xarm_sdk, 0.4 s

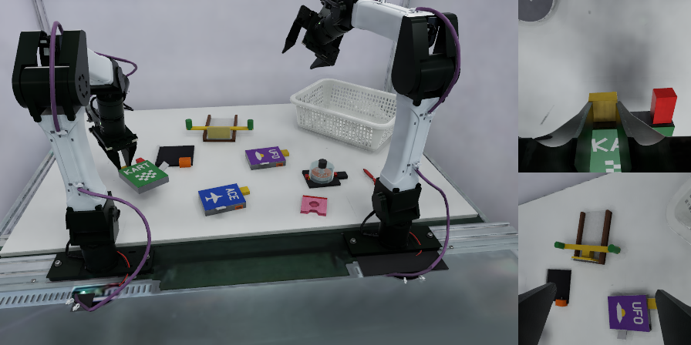R 446 -175 290, 81 28 -52, -2 -86 -50, 92. L 278 311 69, 17 16 -97, 59 -81 -3, 24. Camera -575 52 607, 82 -9 -56, -11 -99 0
right.set_servo_cartesian([446.0, -175.5, 289.6, -135.7, -43.8, -35.5])
right.set_gripper_position(850)
left.set_servo_cartesian([277.8, 311.2, 69.5, -178.3, -13.4, 35.5])
left.set_gripper_position(219)

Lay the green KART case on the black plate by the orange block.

right.set_servo_cartesian([446.1, -175.5, 289.8, -135.6, -43.8, -35.5])
left.set_servo_cartesian([298.2, 273.7, 95.0, -177.9, -9.0, 12.0])
left.set_gripper_position(2)
